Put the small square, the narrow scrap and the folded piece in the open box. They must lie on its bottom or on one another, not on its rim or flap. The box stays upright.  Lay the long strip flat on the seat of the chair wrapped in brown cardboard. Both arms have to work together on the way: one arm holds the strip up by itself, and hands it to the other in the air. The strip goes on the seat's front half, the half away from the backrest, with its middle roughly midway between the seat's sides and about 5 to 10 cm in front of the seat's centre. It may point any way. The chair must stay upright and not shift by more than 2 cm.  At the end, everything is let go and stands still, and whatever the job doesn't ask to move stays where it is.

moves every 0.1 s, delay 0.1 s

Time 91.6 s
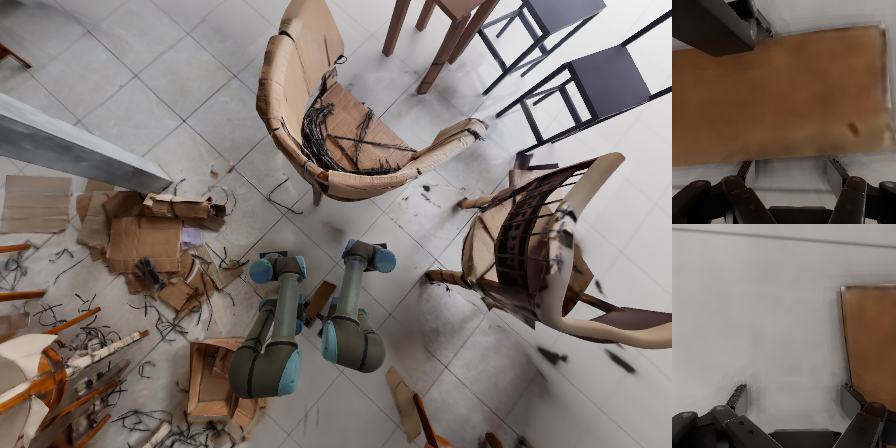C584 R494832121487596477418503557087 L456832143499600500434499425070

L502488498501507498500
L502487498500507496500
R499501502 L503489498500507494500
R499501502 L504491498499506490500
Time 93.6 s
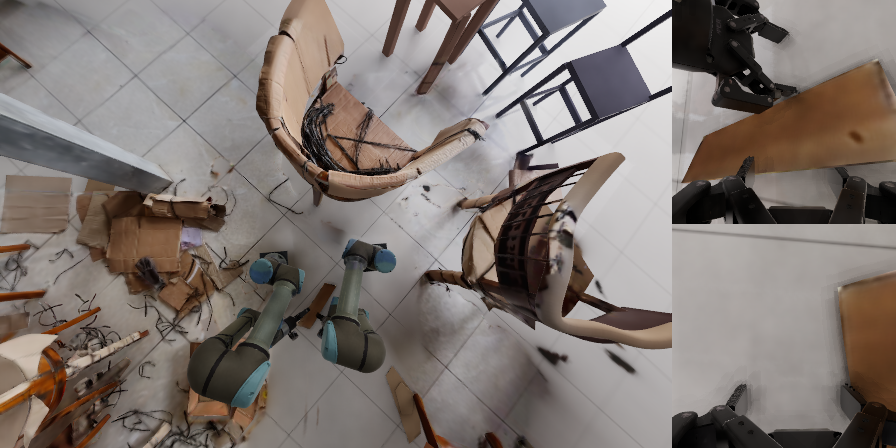C584 R493832121487596477418503557087 L464819139559578520438559449070

L511494483508543506500
L510495481504545504500
L508495480504546501500
L506494479503546496500
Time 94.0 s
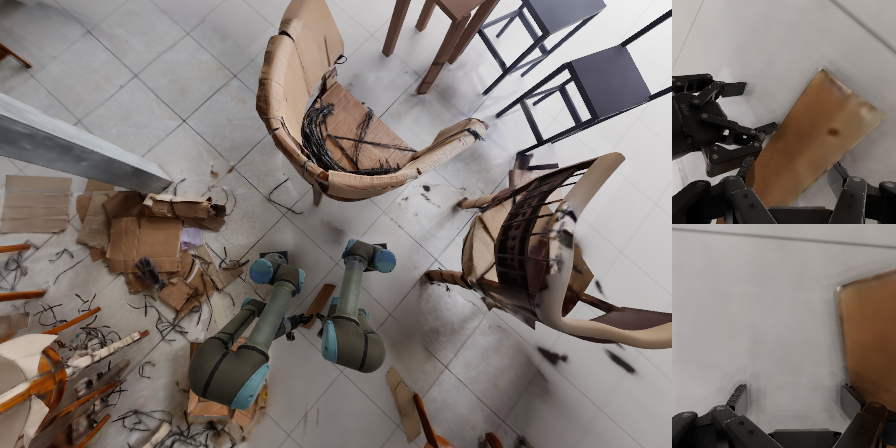C584 R493832121487596477418503558087 L468816132559581495419558495070

L503493479504547494500
L501493483503538493500
L500495487502530493500
L498495495501515496500
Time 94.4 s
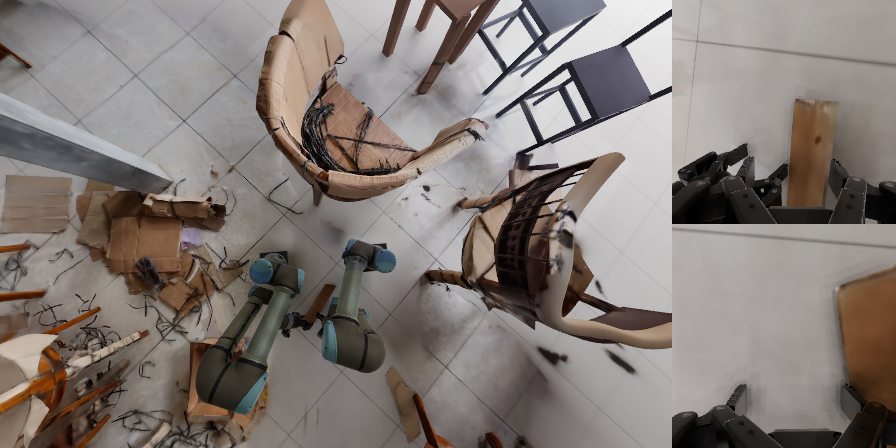C584 R493832121487596477418503558087 L469814125554578467432563538070

L496494501501507498500
L496495502500500500460
L498498501500500500460
L500500500500500500460
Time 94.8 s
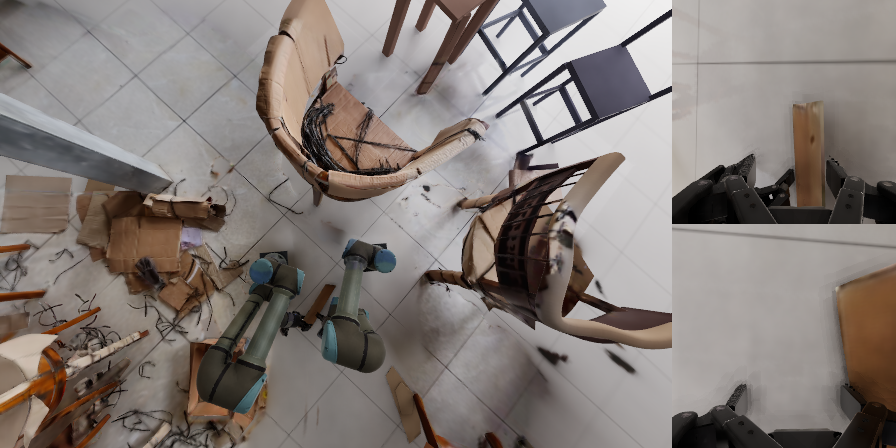C584 R493832121487596477418503558087 L468812125553577463438564545060

L500500500500500500460
L500500500499500500464
L501500500500500500474
L501500500500500500488
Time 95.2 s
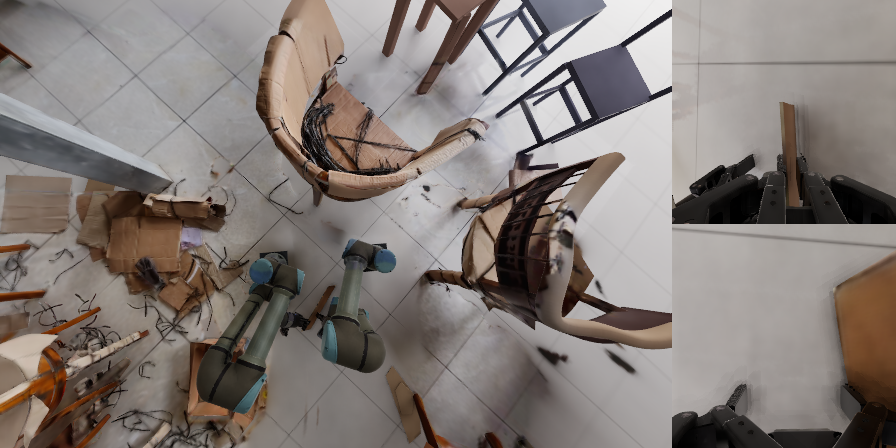C584 R493832121487596477418503558087 L467813125552577463438564544012

L501499500500500500489
L500499500500500500489
hold
hold
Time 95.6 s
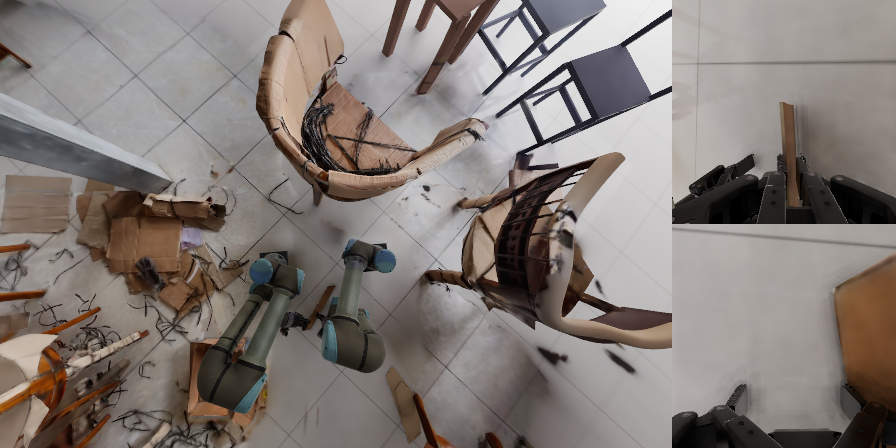C584 R493832121487596477418503558087 L468813125552577463438564545012

hold
hold
R505495497 L499498500
R509489494 L498496502
R517472498503501503500 L495492503
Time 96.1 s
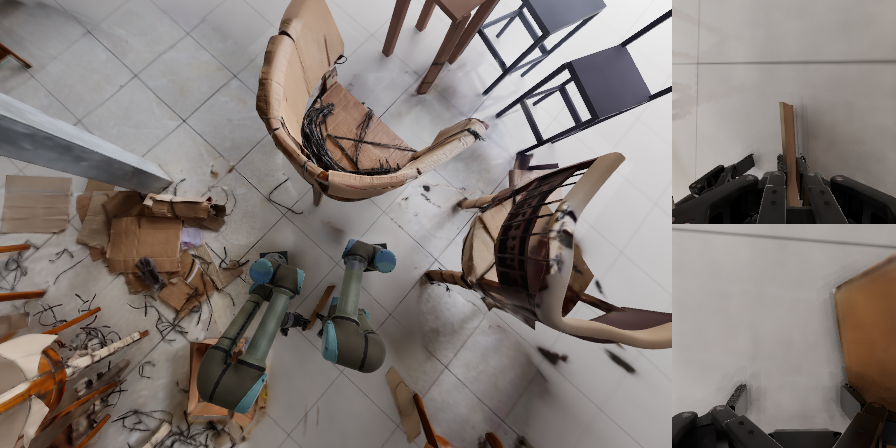C584 R494832120487596477418503558087 L467812125552577463438564545011

R521460505504501506500 L493489505500500500491
R525445517507503510500 L493484504500500500492
R525440524508504512500 L495482504500500500492
R522444524508504512500 L496483502500500500492
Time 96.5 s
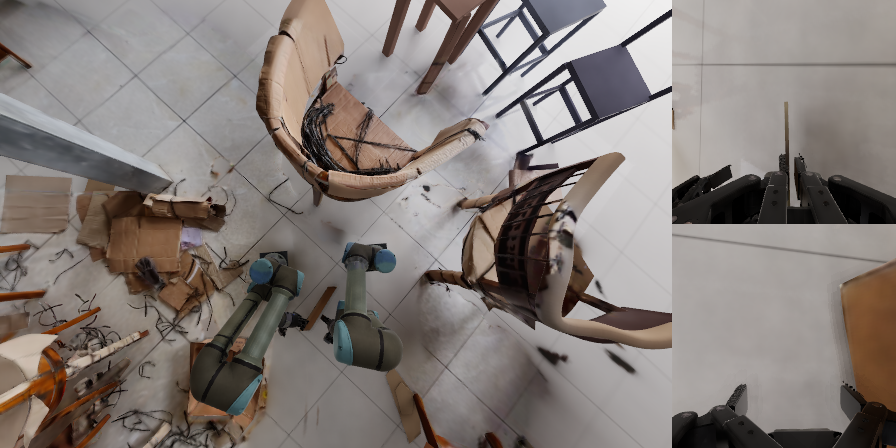C584 R502817124479596484420492560087 L466808127553577463438564545009

R518454520506503510500 L497488502
R510475511503501505500 L498494501
R504489504 L499497500
L500500500
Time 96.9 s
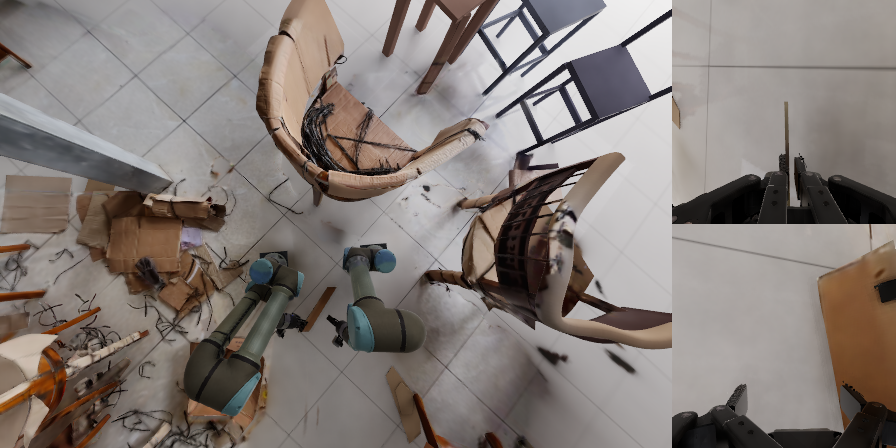C584 R507803130468594492424480561087 L465804127553576463438564545009

hold
hold
hold
hold
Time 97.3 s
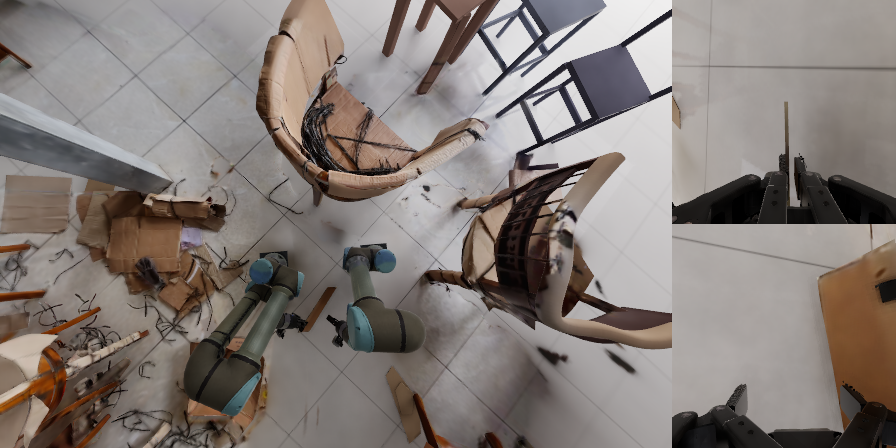C584 R507803130468594492423480561087 L465804127553576463438564545009

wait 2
R497497498499502501477 L497499494499499500492
R494494497497503503477 L495499487498497499492
R486487494493506505478 L487496471496494497492
R480482492490507507494 L482495460494493495492
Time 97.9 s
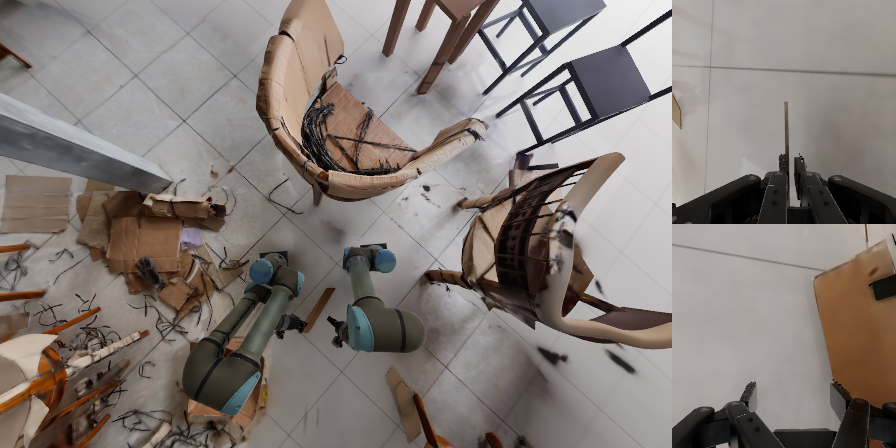C584 R506802129466594490425480563068 L464804124554576463437565543009

R472474489485511509500 L474490452494492494492
R467469488482514510500 L472489453495491493492
R464463488480516511500 L469483454496491493492
R464461489479517510500 L469482457496491493492
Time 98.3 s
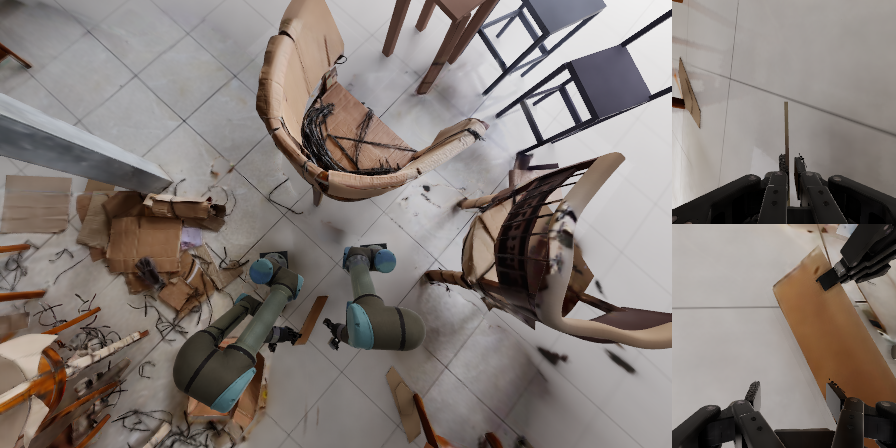C584 R496793125454586479437485576065 L455801108564569465439573532009

R465459491478517510500 L468478461497492493492
R465459492477517509500 L467476463498492493492
R466458494477517509500 L466471466498493492492
R467458495477518508500 L465468467498493492492
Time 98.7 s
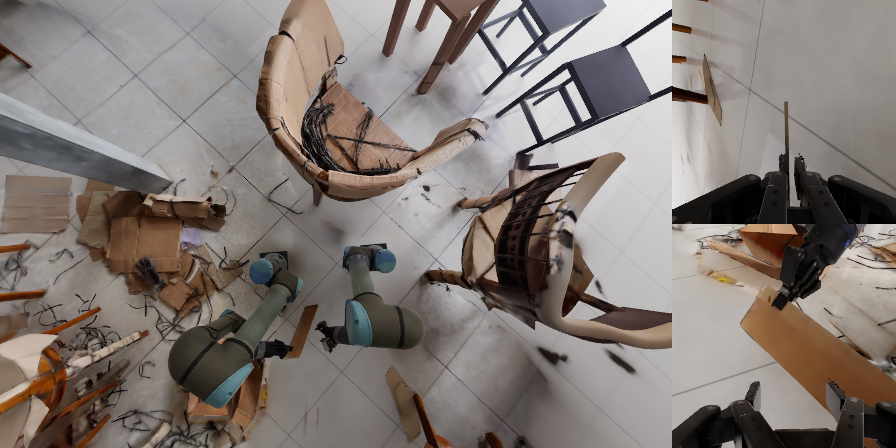C584 R483778122439572468456502590065 L443793094573561470443579524009

R469456497475518507500 L464463471498494491492
R469455497474517507500 L464460472498494490492
R470455499473517506500 L463456476498495489492
R471455500473517506500 L463454478498496489492
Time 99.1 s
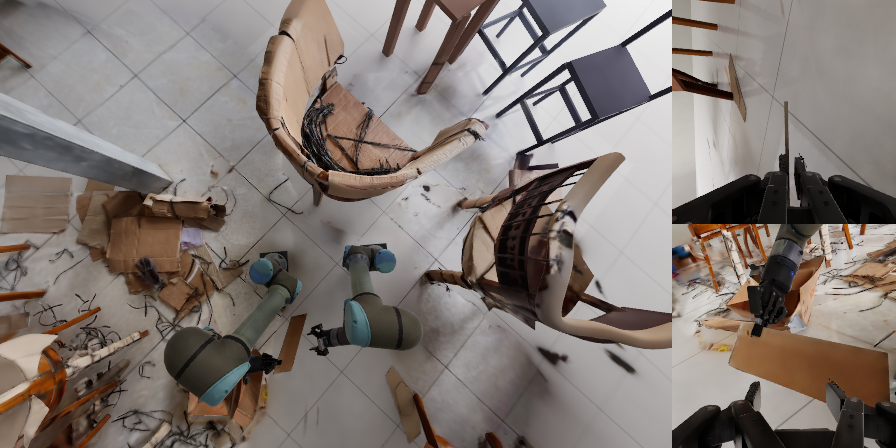C584 R472762120425555463475528592065 L431780084582552475452586518009

R473454502471517505500 L461451481498498488492
R474454504470516505500 L461449482497498487492
R475455505469516504500 L460445483496499487492
R476456506469516504500 L460443484495500487492
